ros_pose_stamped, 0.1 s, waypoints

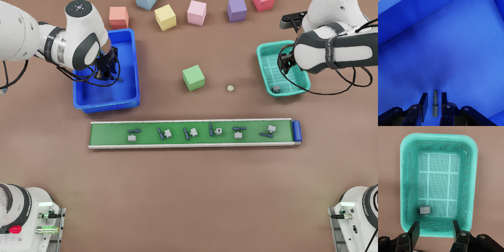R 440 -332 129, -1 0 -100, 22 -98 0, 50. L 480 300 34, 0 0 -100, 93 -36 0, 22. Camera -86 0 1038, 34 2 -94, 0 -100 -2
right_pose: {position: {x: 0.4401, y: -0.3315, z: 0.1293}, orientation: {x: -0.994, y: -0.109, z: 0.002, w: 0.001}}
right_gripper: {position: 0.0502}
left_pose: {position: {x: 0.4802, y: 0.2999, z: 0.0342}, orientation: {x: 0.824, y: 0.567, z: 0.001, w: 0.000}}
left_gripper: {position: 0.0215}

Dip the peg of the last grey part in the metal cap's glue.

right_pose: {position: {x: 0.4364, y: -0.3193, z: 0.0965}, orientation: {x: -0.994, y: -0.110, z: 0.000, w: 0.003}}
right_gripper: {position: 0.0320}
left_pose: {position: {x: 0.4803, y: 0.2999, z: 0.0343}, orientation: {x: 0.824, y: 0.566, z: 0.000, w: -0.002}}
left_gripper: {position: 0.0217}
